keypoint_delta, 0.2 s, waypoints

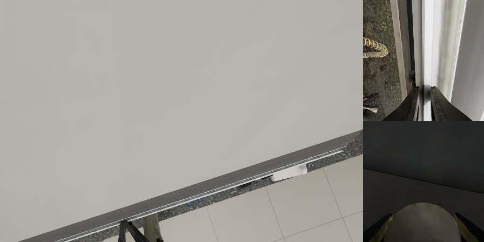R -8 640 344, -61 16 77, 78 0 62, 57. L -117 631 -113, -31 -7 95, 2 -100 -7, 10. Camera 1226, 0 98 18, 100 0 0

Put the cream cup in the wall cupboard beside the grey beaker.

R499501501520502515482502485 L499498500502506500502486499
